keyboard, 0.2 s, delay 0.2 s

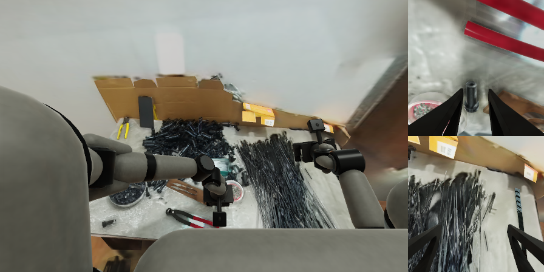R 405 535 454, 13 66 74, 98 -20 1, 89. L 58 679 293, -1 100 0, -100 -1 1, 33. Base. Camera 700, 1 72 69, 100 -2 0

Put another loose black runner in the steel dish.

L> d1 f3 s1 x33
